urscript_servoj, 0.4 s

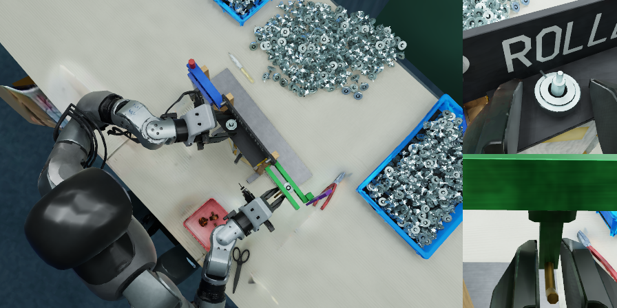R joints -10 -32 13 -37 38 26 -38, 323 -174 143, 98 -10 -16, -11 -99 -1, 11. L joints -63 46 -29 -29 -98 50 53, 334 12 208, 78 -47 -41, -52 -86 0, 36. Camera 201 -133 1013, 11 12 -99, 72 -69 0
servoj([-0.1777, -0.5507, 0.2299, -0.6444, 0.6605, 0.4467, -0.6710]) # right
rq_move(222) # right
servoj([-1.1038, 0.8015, -0.5076, -0.5068, -1.7075, 0.8656, 0.9243]) # left
rq_move(144) # left

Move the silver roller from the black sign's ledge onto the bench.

servoj([-0.1796, -0.5488, 0.2323, -0.6444, 0.6594, 0.4473, -0.6771]) # right
rq_move(181) # right
servoj([-1.1043, 0.8015, -0.5044, -0.5002, -1.7064, 0.8700, 0.9227]) # left
rq_move(255) # left
